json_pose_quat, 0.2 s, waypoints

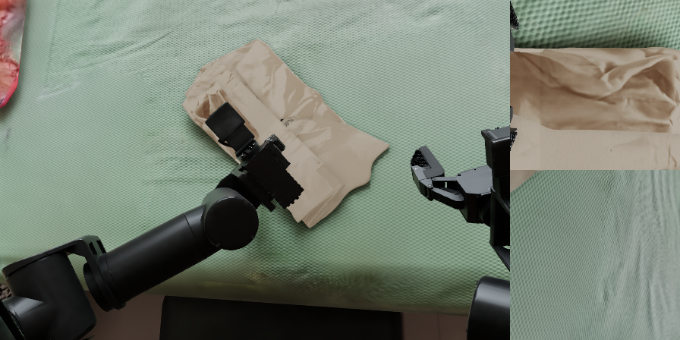R 365 -342 160, 78 19 -59, 24 -97 0, 82. L 385 7 21, 37 33 -87, 67 -74 0, 46. Camera 132 -197 853, 26 23 -94, 3 -97 -23
{"right": {"position": [0.365, -0.342, 0.160], "rotation": [0.056, -0.886, -0.106, -0.448], "gripper": 0.082}, "left": {"position": [0.385, 0.007, 0.021], "rotation": [0.091, -0.901, -0.348, -0.242], "gripper": 0.046}}

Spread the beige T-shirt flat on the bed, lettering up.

{"left": {"gripper": 0.041}}
